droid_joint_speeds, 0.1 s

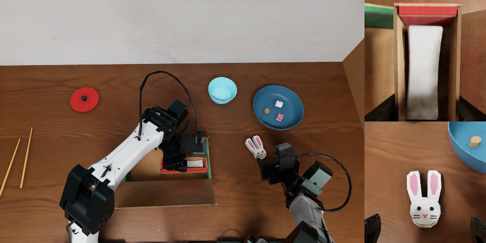R joints -39 82 28 2 -43 -40, 300 -353 76, 78 23 -58, 27 -96 0, 80. L joints -37 119 100 -72 29 50, 273 -47 114, -30 -37 -88, -95 -1 32, 47. Camera 78 -32 896, 41 -2 -91, -2 -100 1

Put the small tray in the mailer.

[0.00, 0.00, 0.00, 0.00, 0.00, 0.00, 0.12, -0.01, 0.01, -0.04, 0.03, 0.00, 0.00, 0.52]
